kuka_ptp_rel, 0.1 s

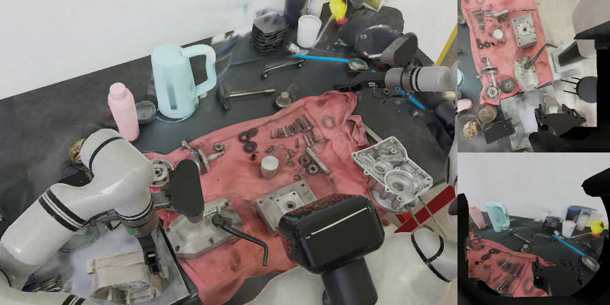R joints 26 87 -47 -56 -114 -76 122, 519 -417 118, 75 32 -58, 38 -92 -1, 62. L joints -62 -46 110 112 69 102 -144, 244 224 184, 0 0 -100, -97 22 0, 62. Camera -50 201 906, 51 -23 -83, -41 -91 0

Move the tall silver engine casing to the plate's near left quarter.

L: PTP_REL {A1 0.49, A2 -0.36, A3 0.29, A4 0.33, A5 0.69, A6 -0.44, A7 0.00}
